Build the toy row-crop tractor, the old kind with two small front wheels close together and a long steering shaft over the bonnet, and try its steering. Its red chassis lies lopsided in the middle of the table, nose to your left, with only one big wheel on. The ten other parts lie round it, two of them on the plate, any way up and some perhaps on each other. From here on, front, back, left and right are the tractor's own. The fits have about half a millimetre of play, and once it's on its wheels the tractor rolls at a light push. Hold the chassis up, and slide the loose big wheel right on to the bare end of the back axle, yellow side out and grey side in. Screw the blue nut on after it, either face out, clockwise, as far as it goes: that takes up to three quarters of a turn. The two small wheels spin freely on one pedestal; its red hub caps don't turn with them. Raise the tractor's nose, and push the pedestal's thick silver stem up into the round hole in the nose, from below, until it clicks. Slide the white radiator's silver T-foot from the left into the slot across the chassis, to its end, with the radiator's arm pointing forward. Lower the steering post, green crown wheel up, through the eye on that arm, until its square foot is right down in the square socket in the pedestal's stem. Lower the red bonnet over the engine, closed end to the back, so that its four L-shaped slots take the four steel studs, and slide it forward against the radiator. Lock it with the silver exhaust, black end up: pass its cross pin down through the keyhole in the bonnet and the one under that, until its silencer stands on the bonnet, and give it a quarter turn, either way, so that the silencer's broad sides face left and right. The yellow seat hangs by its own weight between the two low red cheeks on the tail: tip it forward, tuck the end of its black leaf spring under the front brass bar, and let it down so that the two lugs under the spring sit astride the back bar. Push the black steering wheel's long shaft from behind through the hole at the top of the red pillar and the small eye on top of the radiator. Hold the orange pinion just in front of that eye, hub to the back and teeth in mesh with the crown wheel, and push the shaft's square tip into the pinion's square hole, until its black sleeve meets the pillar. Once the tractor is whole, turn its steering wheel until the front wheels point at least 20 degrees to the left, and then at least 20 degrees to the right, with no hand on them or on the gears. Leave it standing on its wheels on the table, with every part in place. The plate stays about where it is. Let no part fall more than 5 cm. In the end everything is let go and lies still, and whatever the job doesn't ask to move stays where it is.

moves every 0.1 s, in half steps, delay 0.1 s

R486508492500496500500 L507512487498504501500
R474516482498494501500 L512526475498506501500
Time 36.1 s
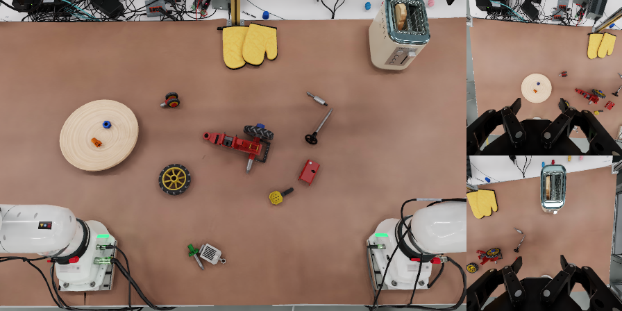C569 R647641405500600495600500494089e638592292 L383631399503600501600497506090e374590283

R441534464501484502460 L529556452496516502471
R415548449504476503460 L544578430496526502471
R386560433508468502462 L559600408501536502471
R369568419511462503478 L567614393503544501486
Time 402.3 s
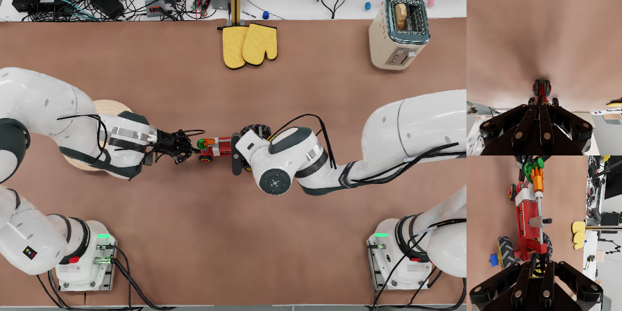C569 R518724351495576565495435575027e608596289 L467743346574567504494500600000e394596297

R501494502
R503494501
R503496501
R503496501
R503496501
R503496501
R503496501
R503496501
R503496501
R503496501
R503496501
R503496501
R503496501
R504498500
hold
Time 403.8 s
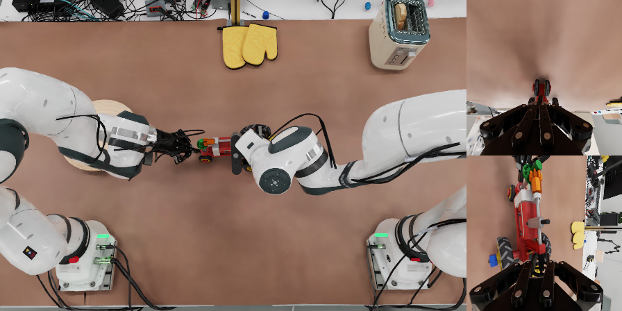C569 R518724351495575566496434575027e608596289 L467743346574567504494500600000e394596296

R504500498
R504502498
R502496492
R502490487
R502472478500498500500
R501456468
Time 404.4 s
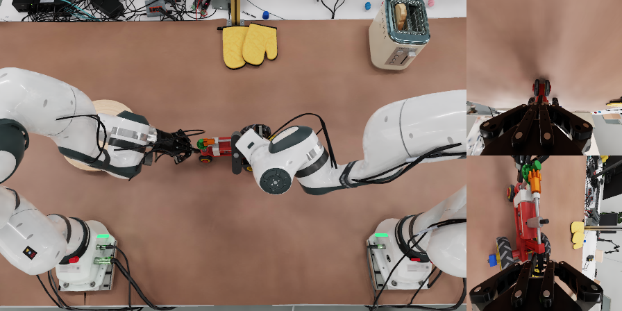C569 R518723351495575566496434575027e609595288 L467743346574567504494500600000e394596296

R505448463491500500500
R510446465481502499500
R510456476467502498500
R505470488458502498500
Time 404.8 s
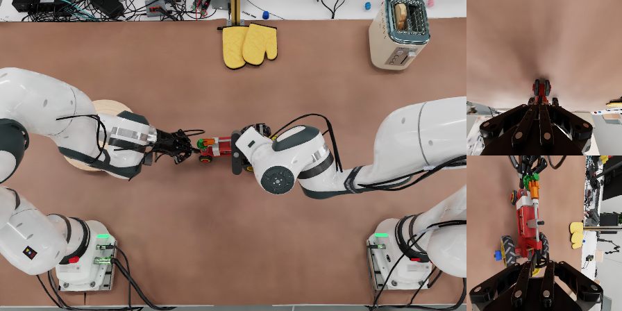C569 R519716348495578563495437578027e613593284 L467743346574567504494500600000e394596296

R499484503450500500500
R491494512445500500500
R479498520442500502500
R470498525442498502500
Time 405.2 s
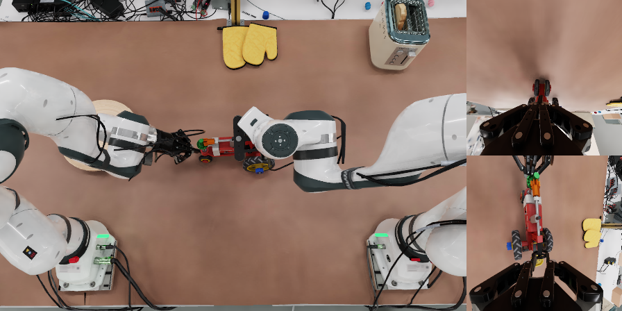C569 R522712348498591542495458591027e617592282 L467743346574567504494500600000e394596296

R467502527439500501500
R463510529436500501500
R462520530431500499500
R458526532428500498500
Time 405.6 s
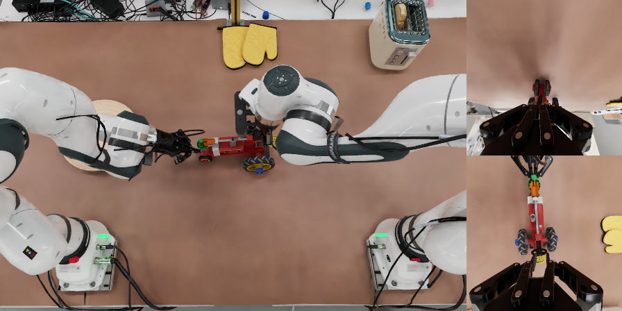C569 R522709351499599514495486599027e616593287 L467743346574567504494500600000e394596296

R456532533427498499500
R451534531424498503500
R450538530424500503500
R450538530424500503500
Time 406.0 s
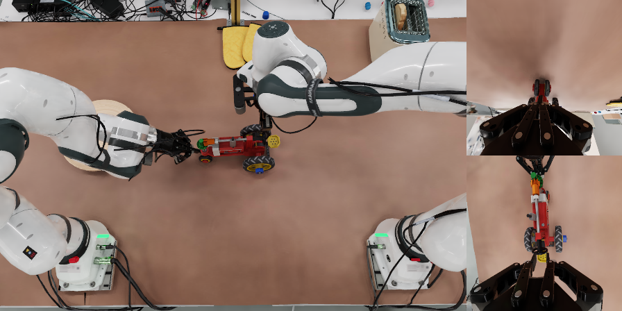C569 R523711355502598480495520598027e609600301 L467743346574567504494500600000e394596296

R451538527424500503500
R450538525423500505500
R454532516428500505500
R459528509432500505500
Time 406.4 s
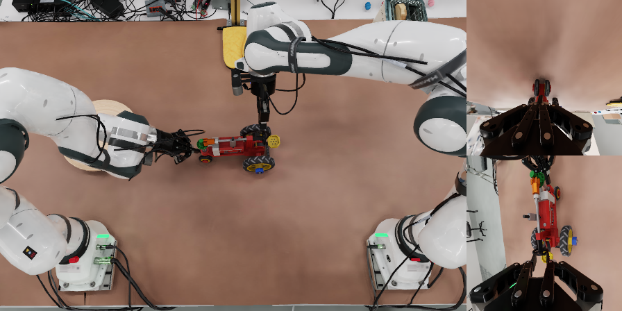C569 R523714357505585448496553585027e602614318 L467743346574567504494500600000e394596296

R463518500446498505500
R465510494457498505500
R465504494474500507500
R466500496483502507500
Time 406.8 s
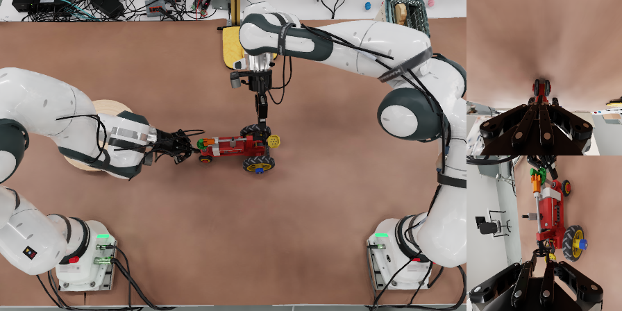C569 R522716357508570429497572570027e597629330 L467743346574567504494500600000e394596296

R469498497489502508500
R472498495490504508500
R474504494490504508500
R476506493489504506500
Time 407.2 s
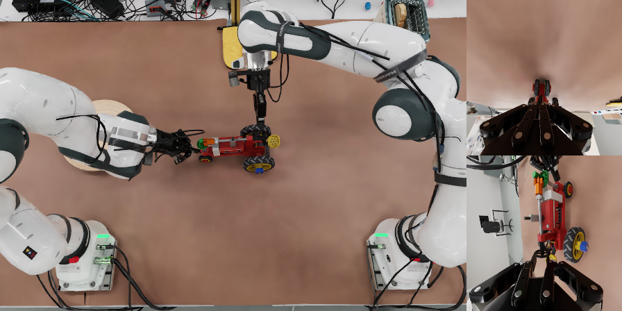C569 R521715357507568427495573568027e596632331 L467743346574567504494500600000e394596296

R480510497491504505500
R486510499495502503500
R492506502
R496500500
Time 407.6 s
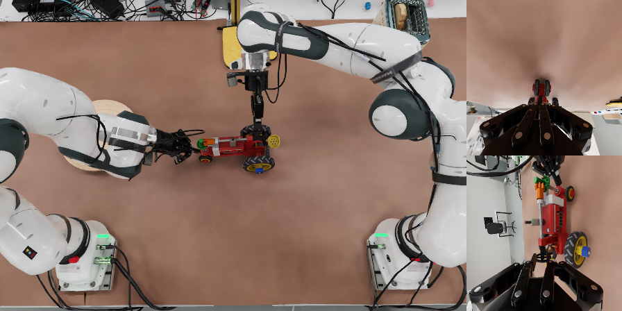C569 R519717357505566425495575566027e596635332 L467743346574567504494500600000e394596296

R498496501
R500494500
R502496499
R504498498
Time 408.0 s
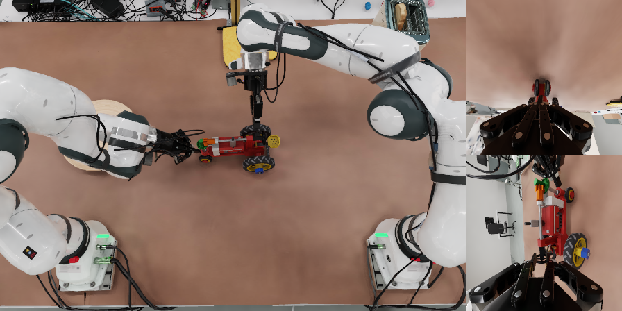C569 R518717357505565425494576565027e595636333 L467743346574567504494500600000e394596296

R504500498
R504500498
R504500498
R504500498
R504500498
R504500498
R504500498
R504500498
R504500498
R504500498
R506502490499500498500
R509504484
R511516471498502496500
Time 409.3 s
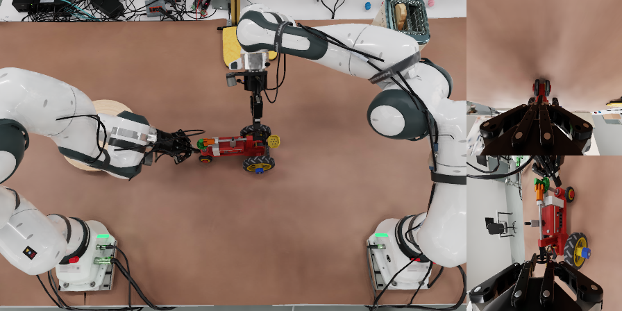C569 R518717356505565424495576565027e595635333 L467743346574567504494500600000e394596296

R509526463
R503532464
R498532467
R495524473502504504500
